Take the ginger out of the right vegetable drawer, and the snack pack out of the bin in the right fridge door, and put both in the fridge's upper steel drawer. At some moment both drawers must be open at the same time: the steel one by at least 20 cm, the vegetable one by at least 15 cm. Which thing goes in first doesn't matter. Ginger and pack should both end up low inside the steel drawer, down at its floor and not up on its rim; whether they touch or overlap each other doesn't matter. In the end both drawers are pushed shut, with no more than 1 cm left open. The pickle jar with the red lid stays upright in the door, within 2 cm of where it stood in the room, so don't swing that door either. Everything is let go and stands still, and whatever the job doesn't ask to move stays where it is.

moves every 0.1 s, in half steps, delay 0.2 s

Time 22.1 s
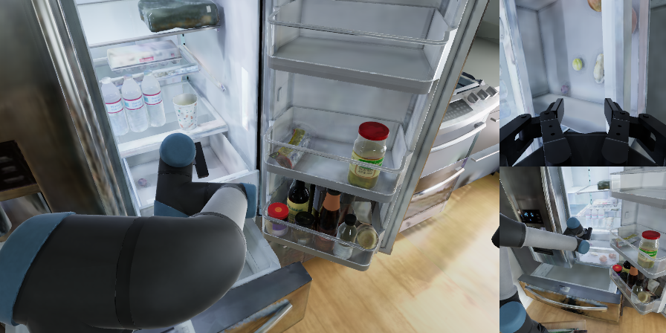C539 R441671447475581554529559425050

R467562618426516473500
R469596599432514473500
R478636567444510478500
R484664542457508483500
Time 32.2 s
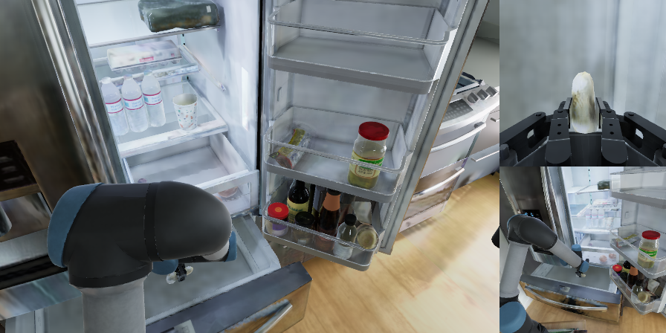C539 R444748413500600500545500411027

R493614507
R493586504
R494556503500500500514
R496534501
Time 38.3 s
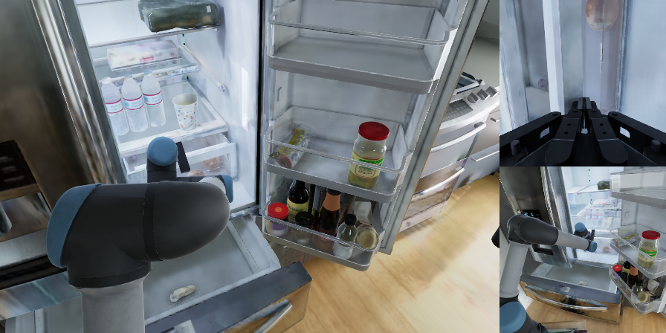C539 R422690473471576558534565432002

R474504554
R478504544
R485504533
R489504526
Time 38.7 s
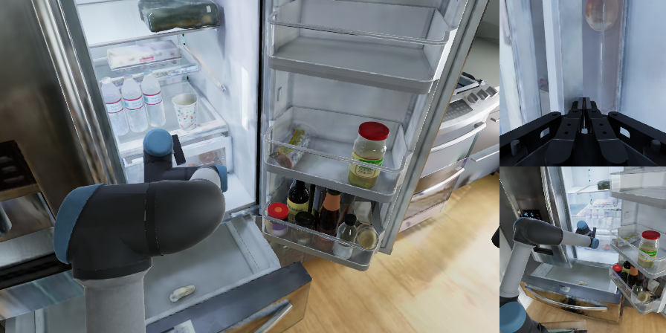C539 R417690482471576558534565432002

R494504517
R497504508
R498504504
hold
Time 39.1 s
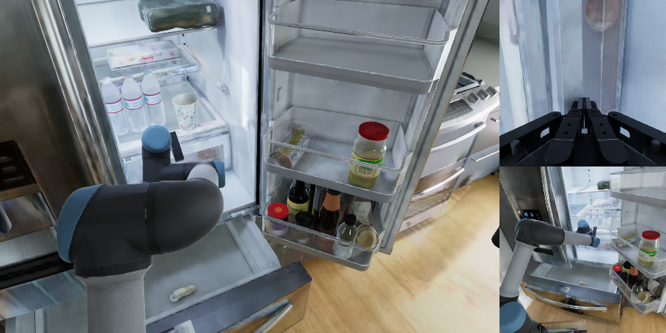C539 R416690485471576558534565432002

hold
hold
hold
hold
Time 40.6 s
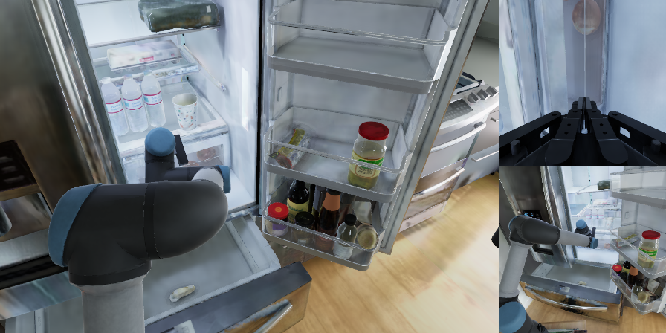C539 R422686474471577557534564431002

R623380353512488475499
R626372362515484467499
R627366372517482462499
R626362377519480458499
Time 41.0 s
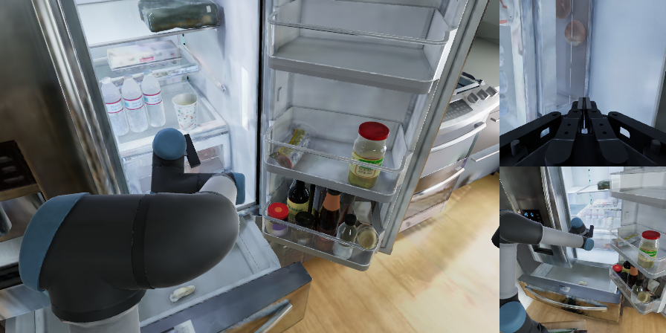C539 R435674457474577558541564434002

R628360382520478457499
R629362386520478454499
R630364387519478453499
R637366392517480451514
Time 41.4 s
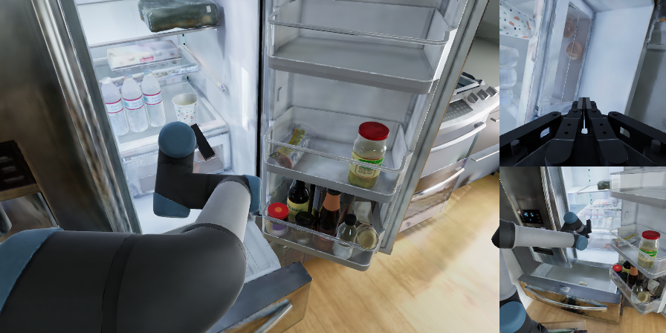C539 R450658442482576562556560443002

R641370394519482450506
R650376400518484448515
R655380405516486447515
R665388413515490445523
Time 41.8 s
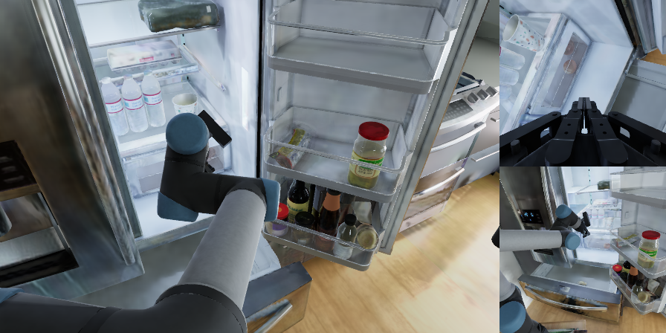C539 R466641430491574567572551453005

R670394419515494443520
R678404428514498441536
R685412435512500440532
R689422453511502441540
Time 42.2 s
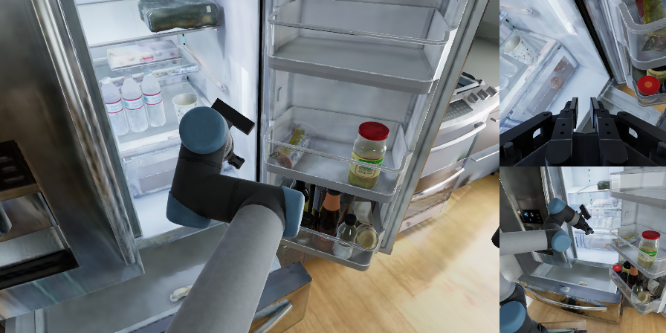C539 R485628420504570572584537460021

R691428470509502442534
R672444509506502454531
R655460544503502462521
R623476577499502476513
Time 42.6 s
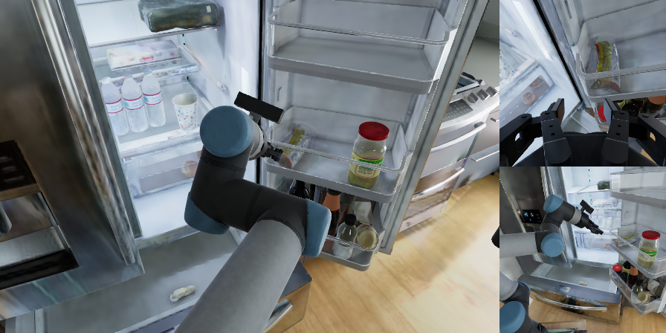C539 R507618414520563575591518461053

R600490599496500487506
R572498592496500493500
R551502578
R533502554
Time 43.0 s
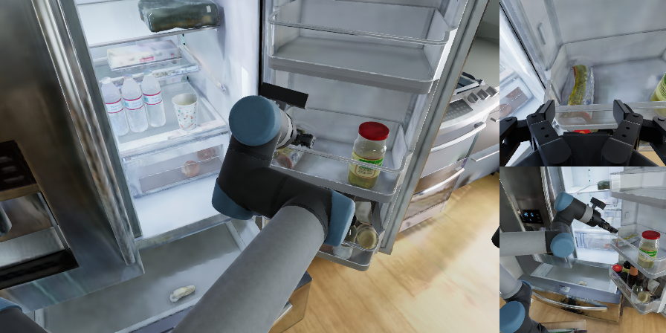C539 R523615422527561575592507461070

R520500533
R511498517
R505496509
R503496503
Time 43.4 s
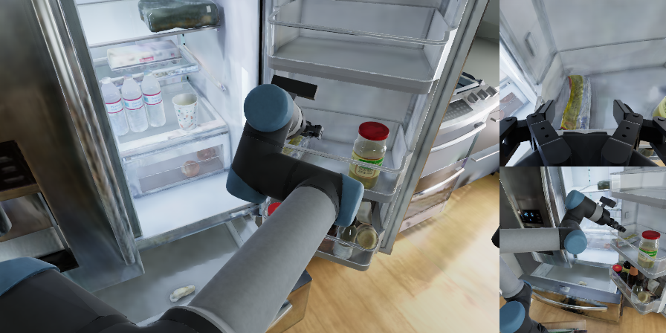C539 R528616429528562574592506461070

R500496500
R500496497
R499498496
R499498496
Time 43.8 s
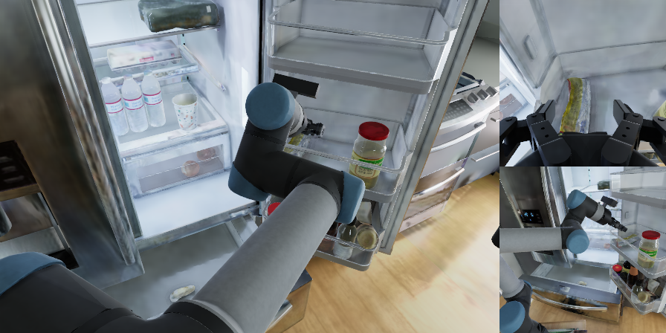C539 R528615430528561574592505461070

R499498496
R499500496
hold
hold
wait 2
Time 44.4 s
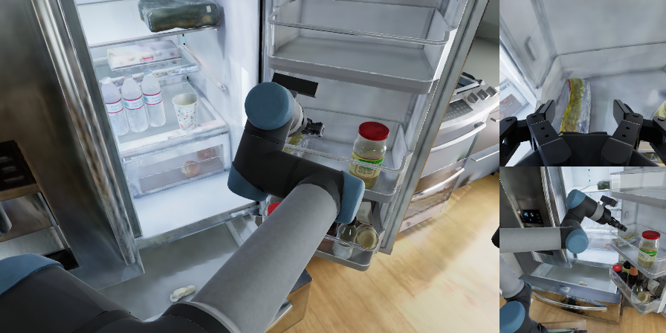C539 R528615430528561574592505461070

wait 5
R504504507
R508508514503498497500
R521518535510494490500
R533526551518490484500
R548542575517488487500
R557556594516486491500
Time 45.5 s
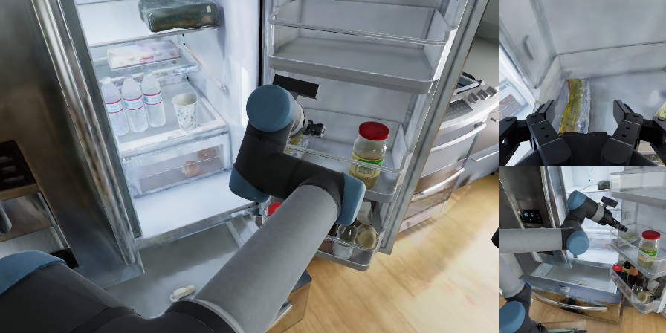C539 R529616431528560575592505462070

R557566600504488507500
R553570601493488522500
R538570585484492536500
R523568569480496546500
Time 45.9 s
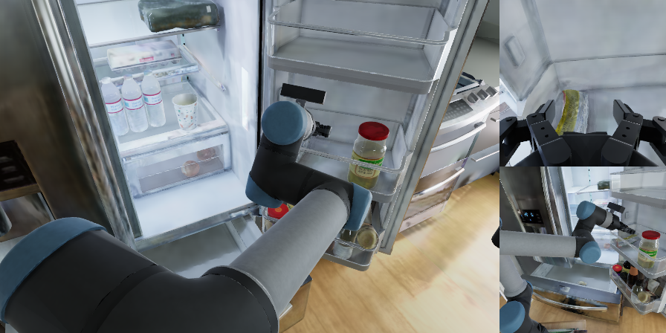C539 R535622441526555580594504467070

R505564547478500550500
R492560529477504551500
R485556516478506550500
R481550509480508546500
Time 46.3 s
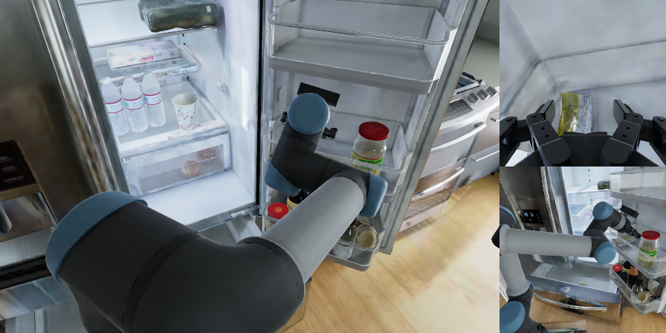C539 R538631449514564576593517468070

R481546506483508543500
R483540505484506539500
R486534505487506533500
R487528504488504528500
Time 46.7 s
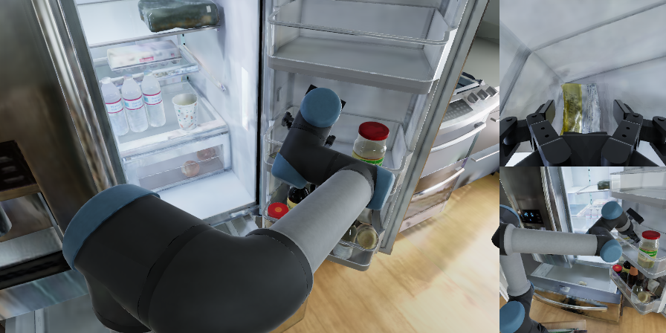C539 R536637451502572570587532464070

R493520504491504519484
R496512504495502513484
R498506504498502507475
R501502504498500504475
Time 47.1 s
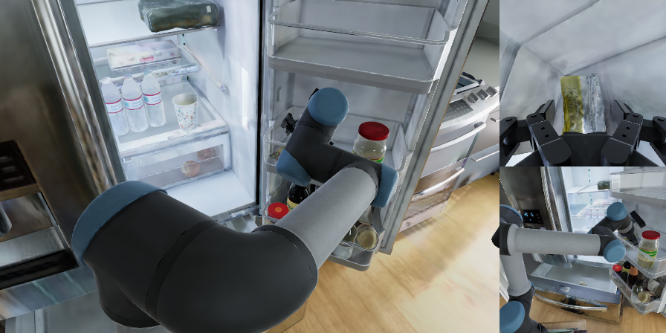C539 R534641451495575566582541460070

R501500504499500501476
R501500504500500500484
R501500504500500500460
R501502504500500500460
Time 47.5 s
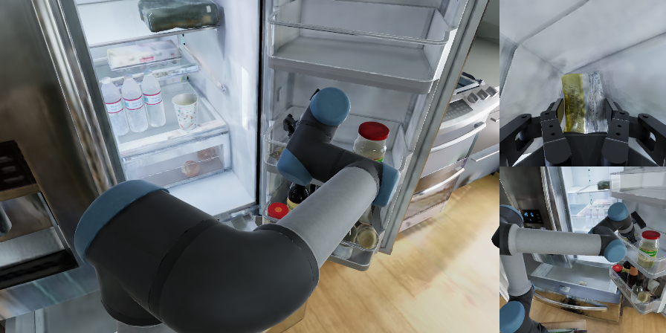C539 R534641451493575565581542460047

R500502503500500500460
R499502501500500500460
hold
hold
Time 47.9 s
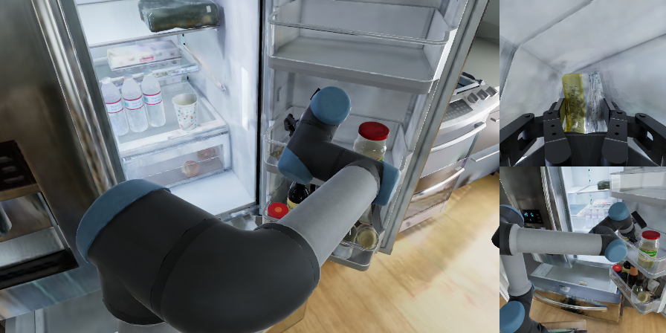C539 R534641451493575565581542459045

hold
R500496500503498497490
R500490500506496495490
R501472501516492485490
R503456503523488478490
R506438503534486469490
R508426503540484463490
R508418500547486459490
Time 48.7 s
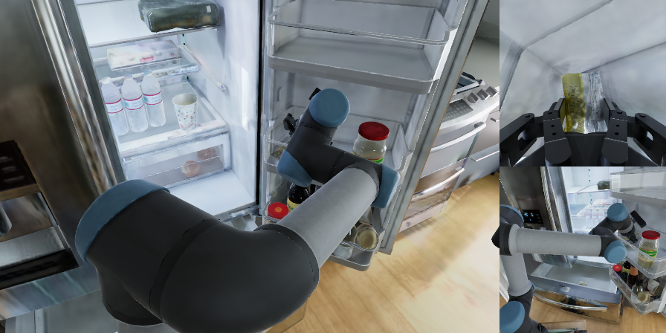C539 R534639452495571570585540465045

R509412497553488457490
R505410493557494455490
R503408489561498454490
R501402483563504456490
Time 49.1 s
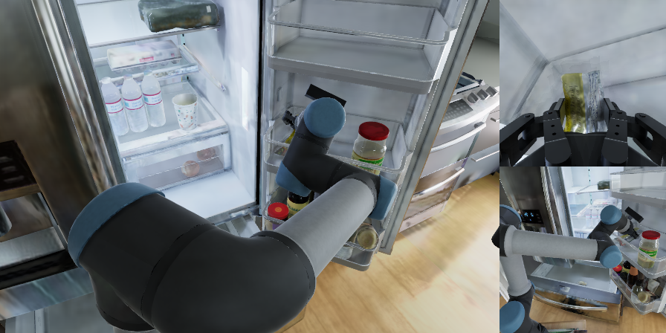C539 R535631453501559581591532475045

R498398477561508457490
R496388469555514460490
R492382461551518464490
R482376446537520469490
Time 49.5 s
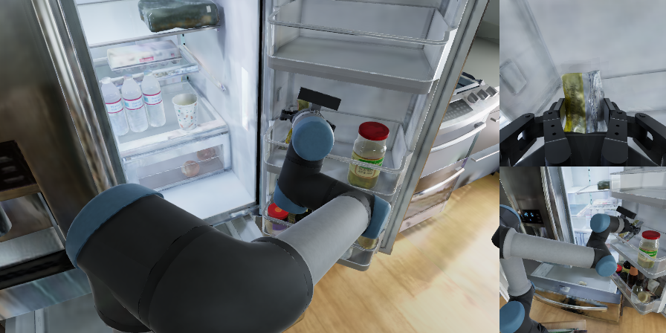C539 R536621452510536593596520481045

R476372430524520473490
R464388405505520479490
R453404385489520485490
R441438363473518495490
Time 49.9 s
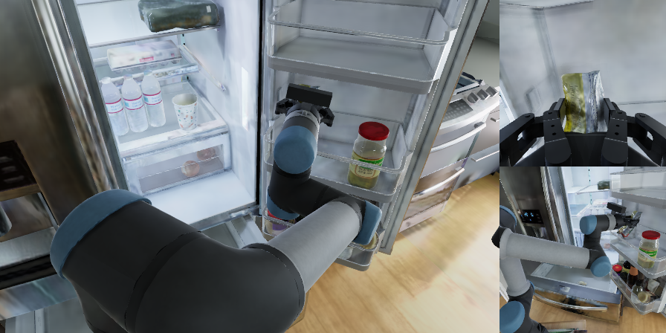C539 R534605445523518596596509475045

R432468347462518500490
R428498340456514505490
R426520334454514507490
R434530349457510507490
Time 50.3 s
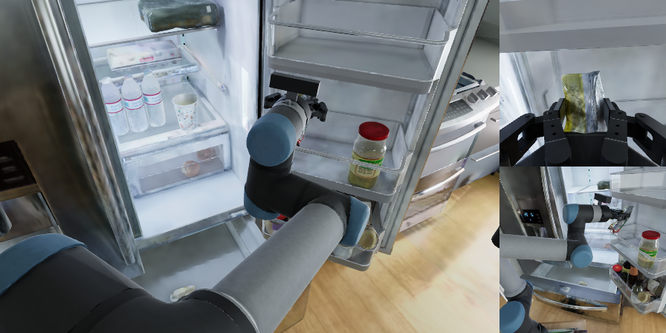C539 R529599432530526592595505468045

R439534363461508508490
R452528395470506506490
R463522419477504505490
R475514447486502502490
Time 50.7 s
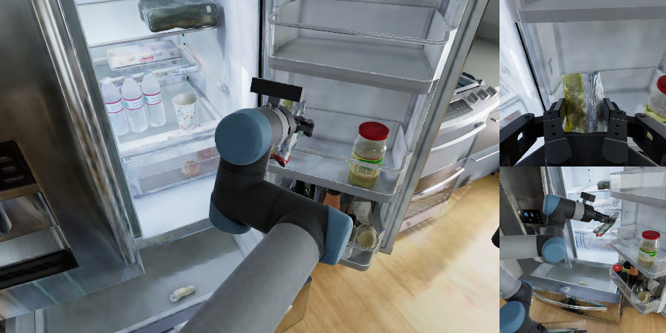C539 R521602414533543584593502463045

R484506468491502503490
R491502481
R493500490
R496498493
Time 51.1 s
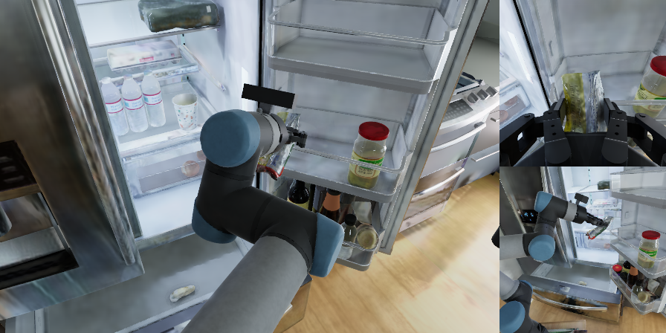C539 R518604407534550580592500461045

R495498494
R496496496
R497498497
hold
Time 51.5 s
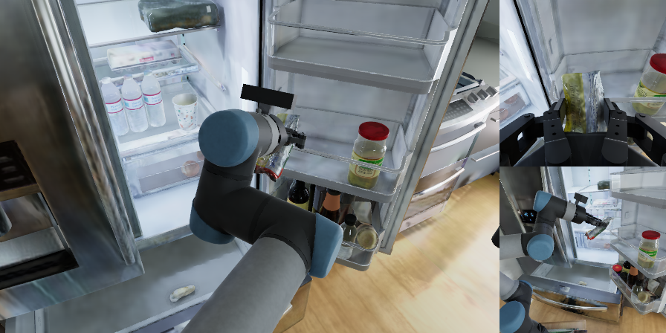C539 R517604406534550580592500461045

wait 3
R497510500
R492518500500504503490
R479544498500512506490
R466566496498518510490
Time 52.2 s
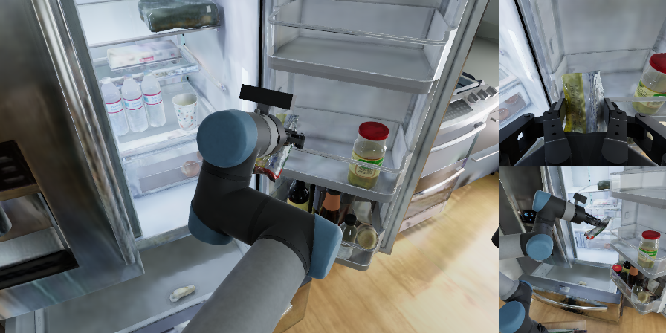C539 R517604406534550580592500461045

R448604491497528514490
R434632490495536518490
R424658491493542522490
R417676493492544524490
